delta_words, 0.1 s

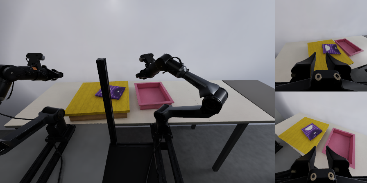R 32 305 686, -44 61 66, 83 1 55, 31. L -430 258 609, 20 39 90, 98 0 -22, 30. Camera 622, 0 52 86, 100 0 0

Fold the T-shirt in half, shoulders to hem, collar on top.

R right 0 tipaway 0 open 1 L away 2 tipaway 0 open 2
